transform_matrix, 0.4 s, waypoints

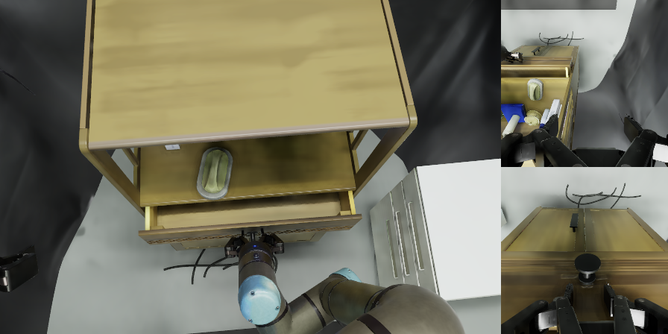R 462 0 115, 57 0 -82, -1 100 -1, 44. L 372 364 574, 46 -1 -89, 1 100 0, 87. Camera 257 24 1170, 34 -3 -94, -8 -100 0
right matrix: -0.824 -0.007 0.567 0.462 -0.009 1.000 -0.001 0.000 -0.567 -0.006 -0.824 0.115; gripper: 0.044
left matrix: -0.889 0.008 0.457 0.372 0.006 1.000 -0.006 0.364 -0.457 -0.003 -0.889 0.574; gripper: 0.087

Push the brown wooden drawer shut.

right matrix: -0.822 -0.006 0.569 0.511 -0.009 1.000 -0.002 0.000 -0.569 -0.006 -0.822 0.116
